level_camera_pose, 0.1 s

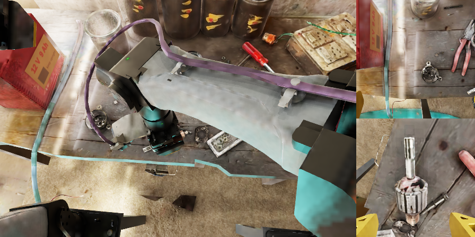R -57 473 171, 0 100 0, -38 0 92, 60. L -284 236 244, 4 90 44, 100 0 -9, 93. Camera 547, -4 92 40, 100 5 0
R486618293500600500462500592060 L429559311504590544600500491093

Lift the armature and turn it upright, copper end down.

R487618292501600499462501592060
